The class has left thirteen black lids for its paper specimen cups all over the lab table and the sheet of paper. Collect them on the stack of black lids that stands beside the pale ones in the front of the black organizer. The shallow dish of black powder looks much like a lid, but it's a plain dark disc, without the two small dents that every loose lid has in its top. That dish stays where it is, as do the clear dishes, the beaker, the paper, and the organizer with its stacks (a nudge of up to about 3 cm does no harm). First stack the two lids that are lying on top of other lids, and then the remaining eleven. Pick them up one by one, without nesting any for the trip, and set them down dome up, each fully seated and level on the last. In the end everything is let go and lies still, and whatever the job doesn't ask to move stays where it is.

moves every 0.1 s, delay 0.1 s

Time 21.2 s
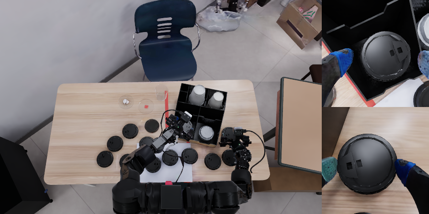C568 R604816340497569572600500504077e587750260 L540799349542575552578500437084e479750285

hold
R501487500 L491494500
R501475500 L483487499
R500465501 L474490500501496500510
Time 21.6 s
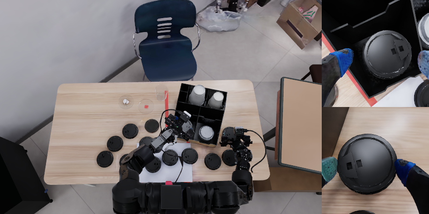C568 R605813340498570572600500503077e588750258 L538798348541575551578500437084e477750284

R498464501 L472493500501492499510
R492464501 L469502498499490499505
R487466501 L469505498499490499500
R478471501 L469506498500490500500
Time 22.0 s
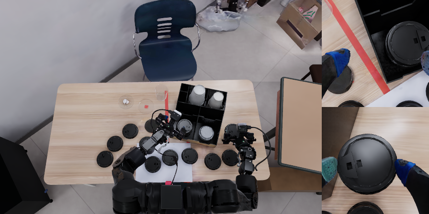C568 R604799340499569572600500502077e591748251 L525796349535575556584501446092e469750281

R473476500 L469506498500490500500
R467485500 L469506499500490499500
R462493500 L469505500501490499500
R460499499 L469506499500490499500
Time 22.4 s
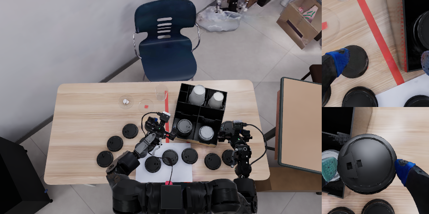C568 R595790340500568573600498502077e590748248 L512798348527575561591501459092e463751276

R459502499 L469506499500490499500
R459503499 L468506499501490500500
R460502499 L468506499500490500500
R459502499 L468506499500490499500
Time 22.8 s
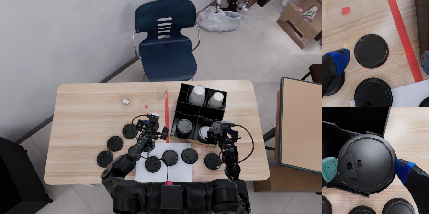C568 R581791339500569572600498502077e584751247 L499801348518575564596501472092e458751271

R460502499 L467505500501489500500
R459502500 L467507499500489500500
R459501500 L469506499500490499500
R461502500 L468506499500490500500
